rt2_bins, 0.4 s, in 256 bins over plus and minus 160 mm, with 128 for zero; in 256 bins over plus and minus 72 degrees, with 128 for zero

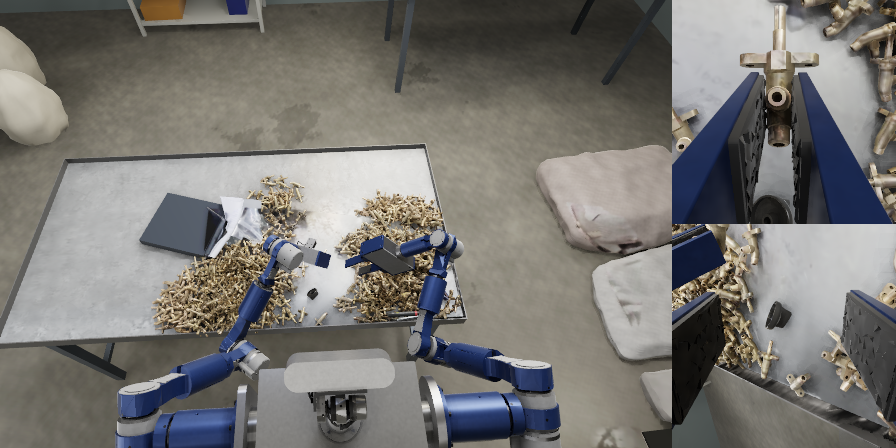R 481 -79 131, 11 70 -70, -13 -69 -71, 55. L 529 35 105, 30 -38 -88, -45 -87 22, 10. Camera -92 12 1286, 54 -3 -84, -6 -100 0

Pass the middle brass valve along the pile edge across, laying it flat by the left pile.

0 128 128 128 99 75 196 90 154 154 107 142 122 150 255
